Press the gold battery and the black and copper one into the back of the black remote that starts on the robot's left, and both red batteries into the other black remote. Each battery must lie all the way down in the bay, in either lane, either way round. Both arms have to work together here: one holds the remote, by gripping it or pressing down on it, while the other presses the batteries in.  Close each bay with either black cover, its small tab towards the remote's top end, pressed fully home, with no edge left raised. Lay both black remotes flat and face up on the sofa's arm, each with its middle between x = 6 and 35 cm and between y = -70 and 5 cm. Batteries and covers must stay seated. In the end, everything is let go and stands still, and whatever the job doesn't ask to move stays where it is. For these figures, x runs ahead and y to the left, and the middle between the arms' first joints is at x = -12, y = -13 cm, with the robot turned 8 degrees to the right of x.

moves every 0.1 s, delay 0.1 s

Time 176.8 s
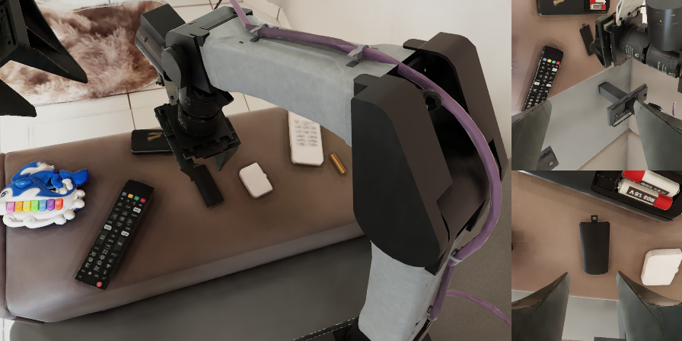C562 R497631314495600508589501546045 L458582315554573541577437512081

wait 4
R501508501498500499500
R502515502497500498500
R503518502497500497500
R502522502496500496500
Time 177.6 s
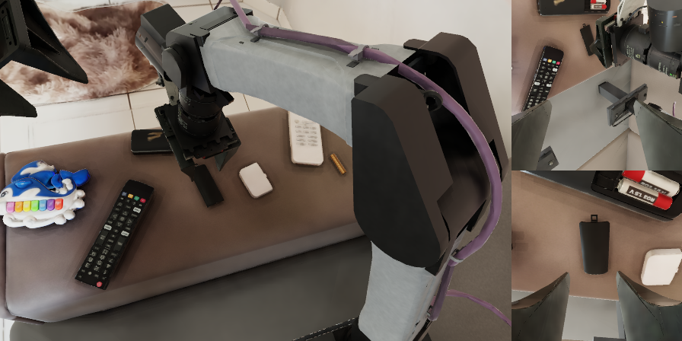C562 R497631314495600508588501547045 L458582315554573541577437512081

R502526501495500495500
R502527501494500495500
R501524502495500496500
R499518503497500497500
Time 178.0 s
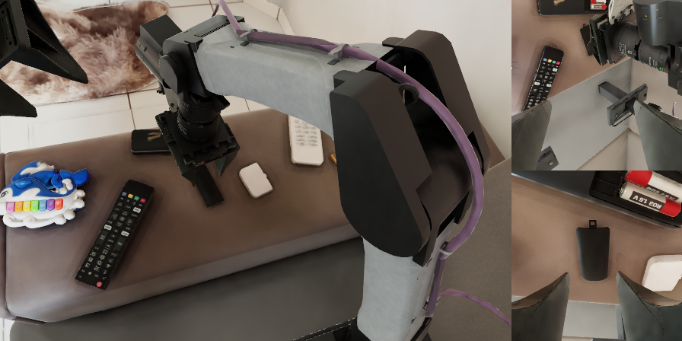C562 R498635314498600504588500547045 L458582315554573541577437512081

R498516504497501498500
R498516505497501498500
R498518505497501497500
R497515505498501498500
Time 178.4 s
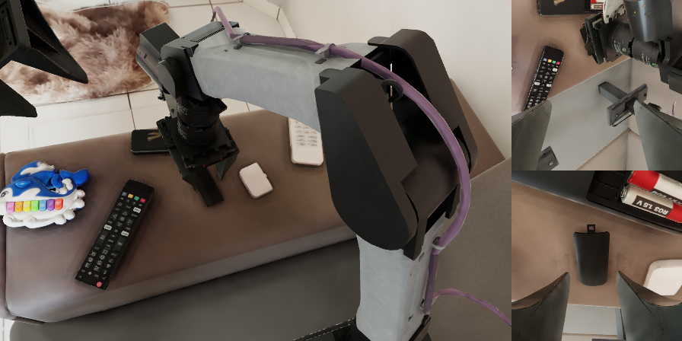C562 R498638313500600502588499547045 L458582315554573541577437512081

R496511507
R496508507
R496508507
R496508507
R496508507
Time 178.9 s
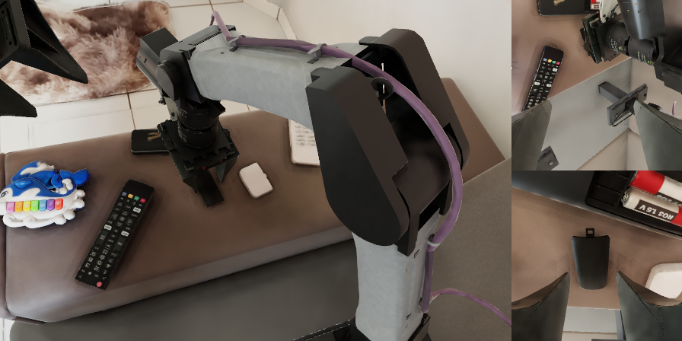C562 R498639313501600501588499547045 L458582315554573541577437512081

R497507505
R499504504
R499502503
R499500502
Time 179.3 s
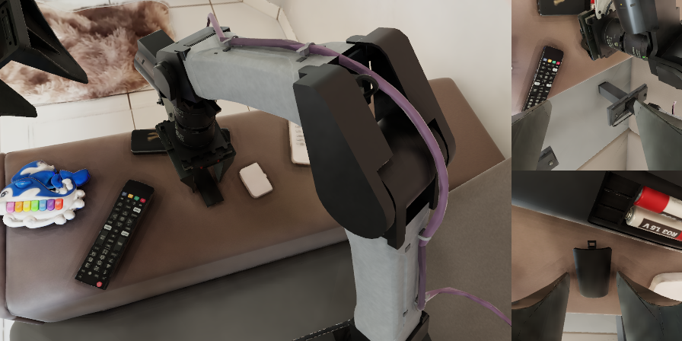C562 R498641314501600500588499547045 L458582315554573541577437512081

R501501501
hold
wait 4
R500501500500500500481
R500501499500500500481
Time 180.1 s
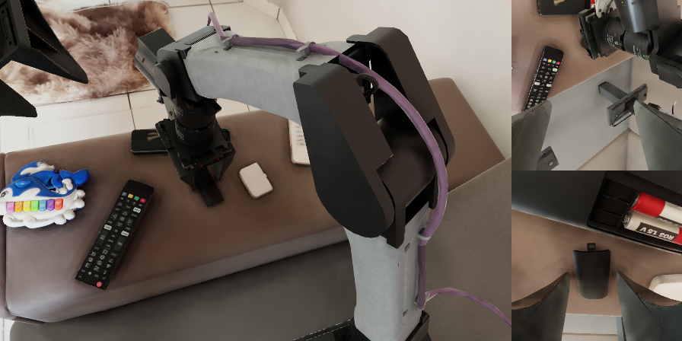C562 R497641315501600501588499547045 L458582315554573541577437512081

R500501499500500500489
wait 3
R500484498503500503506
R501467498507500506500
R501453499510496508500
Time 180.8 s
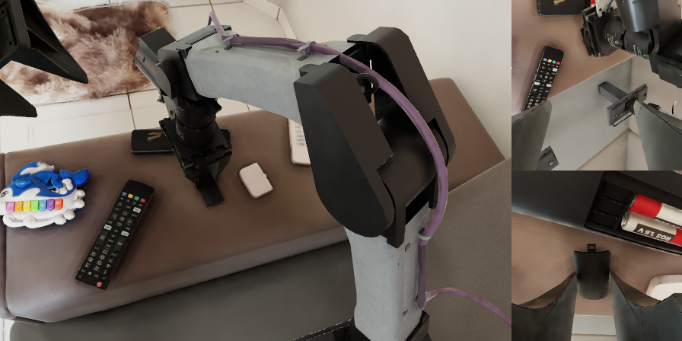C562 R498641315501600501588499547031 L458582315554573541577437512081

R501442502512493510500
R500455506510485507500
R502473506506479503500
R503487508503474499500
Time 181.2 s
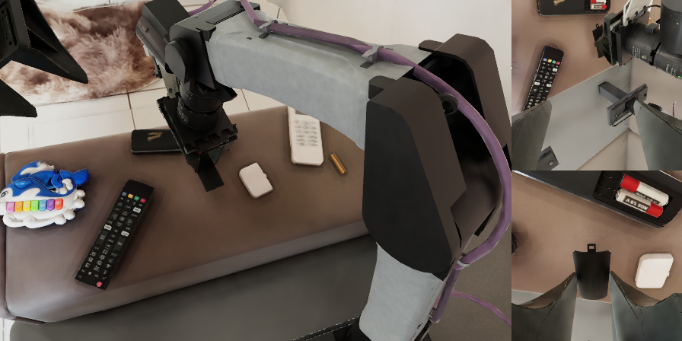C562 R497628317492599512585501552031 L458582315554573541577437512081

R500488512503472499500
R498490515504471500500
R499495514503471499500
R500496513502471498500
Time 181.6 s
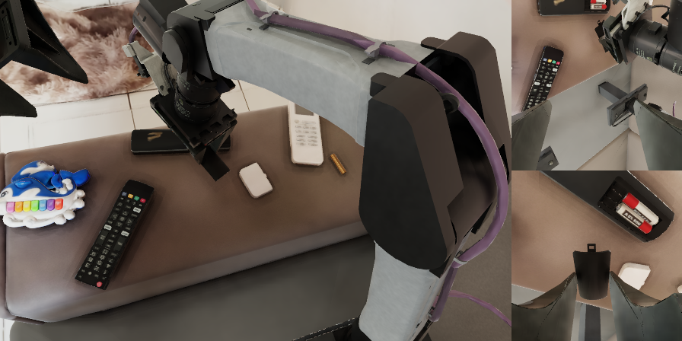C562 R497626320489599513570498572031 L458582315554573541577437512081

R499495513502470498500
R499495513502470499500
R499495514502470499500
R499495514502470499500
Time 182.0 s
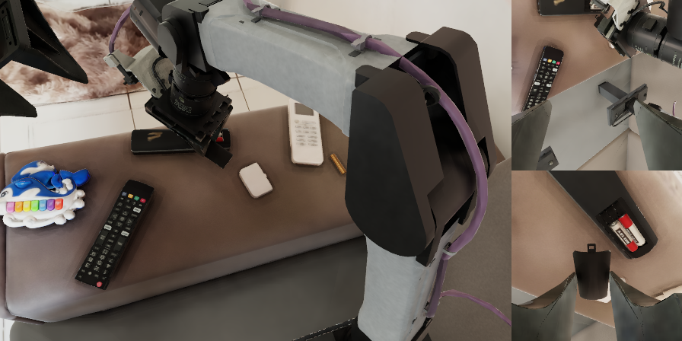C562 R498627324489599511548495588031 L458582315554573541577437512081

R498495513502470499500
R498495513502470499500
R498495513502470499500
R498496513502470499500
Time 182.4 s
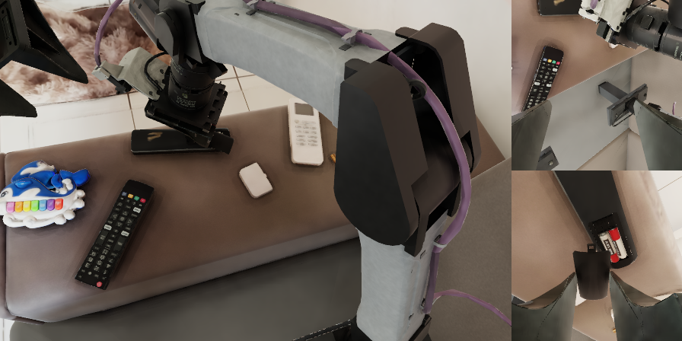C562 R498627329488599510522493597031 L458582315554573541577437512081

R498497513502470499500
R497502510500477498500
R498505507499483498500
R498507504498489499500
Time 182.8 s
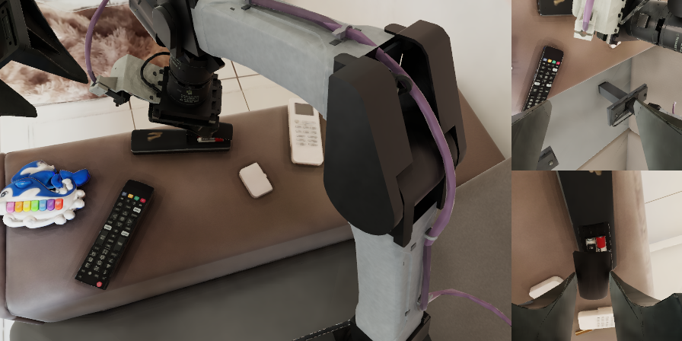C562 R498628333488599508498491600031 L458582315554573541577437512081

R499506502497492499500
R499504502497493500500
R498503502498494500500
R499504501498495500500
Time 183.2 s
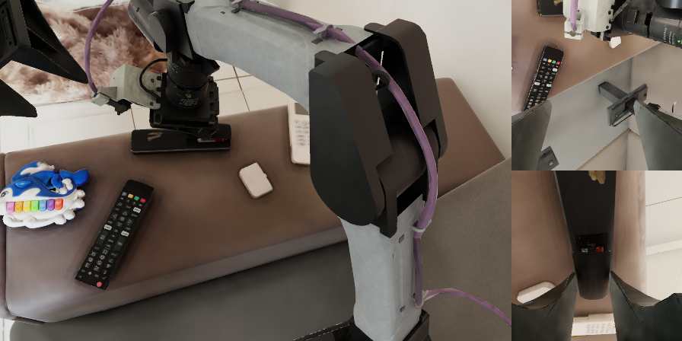C562 R498631334489599506491493599031 L458582315554573541577437512081

R498502501498495500500
R499500500498496500500
R499497500499497501500
R499495500
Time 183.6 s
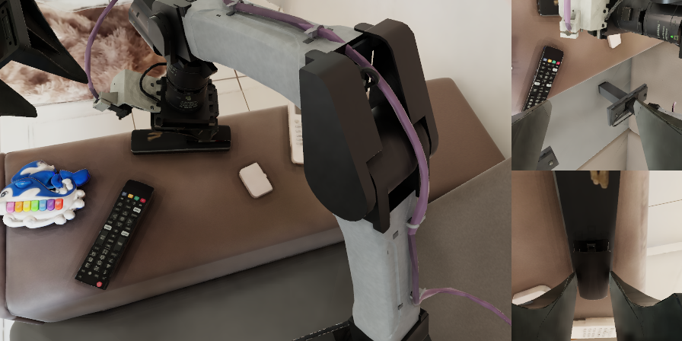C562 R498633334490599505488494599031 L458582315554573541577437512081

R499495499
R499496499
R499496500
R499496500
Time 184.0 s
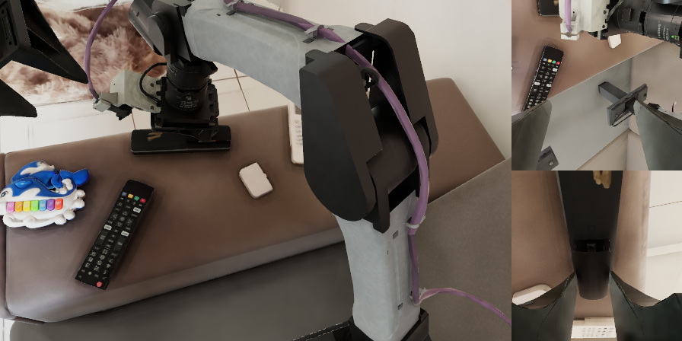C562 R498633334490599504487495599031 L458582315554573541577437512081

R499497500
R499497500
R499498500
hold
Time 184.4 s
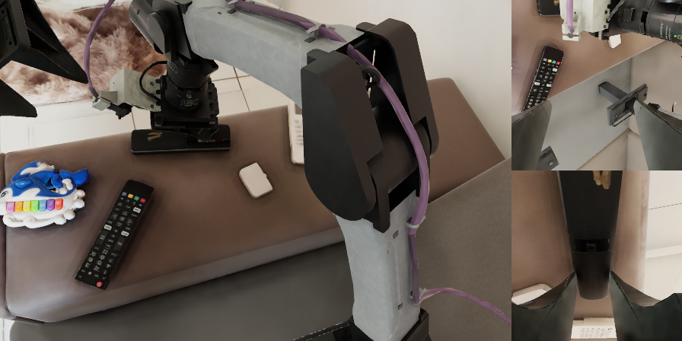C562 R497633334489599503486495599031 L458582315554573541577437512081

hold
R502501501499501499500
R503504501
R502508502499501498500
R502512501498501498500
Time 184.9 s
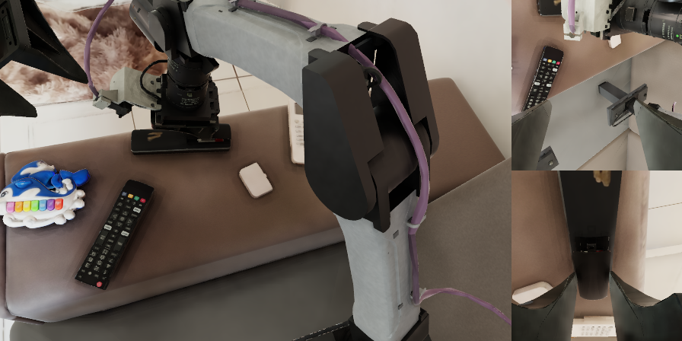C562 R498632334490599503487495599031 L458582315554573541577437512081

R502516500497501497500
R501518500497501497500
R501519501497501497500
R501519501498500497500
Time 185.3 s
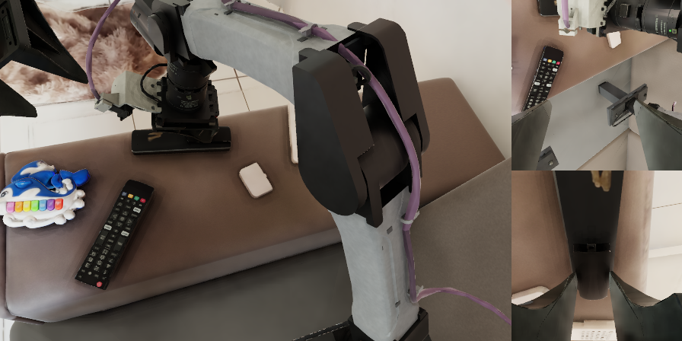C562 R498635335491600501487498599031 L458582315554573541577437512081

R502517500498501497500
R502519499497501497500
R502521499497500497500
R503524498497500496500
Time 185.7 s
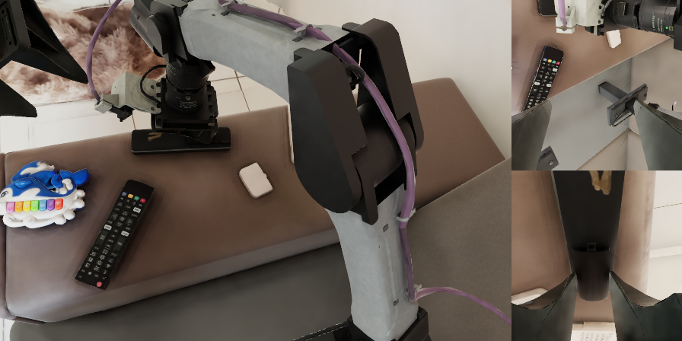C562 R498636335492600501487498599031 L458582315554573541577437512081

R503523498497501496500
R503526497496501496500
R503527497496500496500
R503524498497500496500
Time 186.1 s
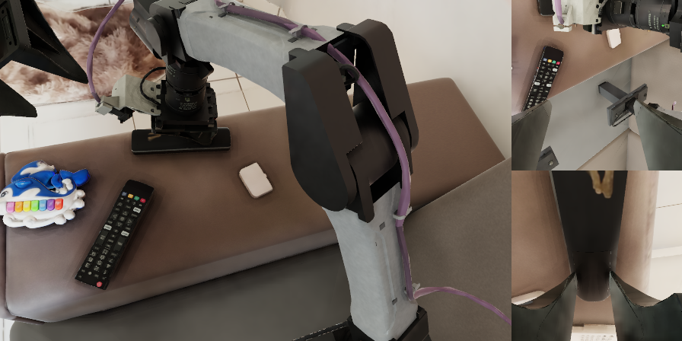C562 R498637335492600500487499599031 L458582315554573541577437512081

R503524497497501496500
R504524497497501496500
R504524497497500496500
R504524497497500496500
R504524497497500496500
R504524497497501496500
R504524497497501496500
R504524497497501496500
R502512497498500498500
R501499499499500499500
R501499499499500500533
